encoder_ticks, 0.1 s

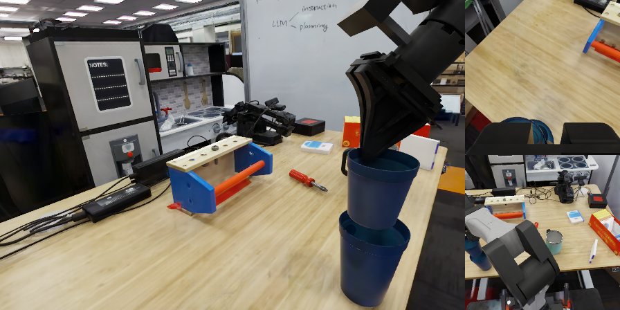R joints 36 86 65 -28 -1 4, 302 230 214, 52 41 -75, 56 -83 -7, 4. Camera 238 587 342, 61 -71 -36, -77 -64 -5
2459,3029,2793,1728,2031,2097,4

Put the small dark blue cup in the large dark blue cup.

2452,3005,2767,1741,2034,2109,0
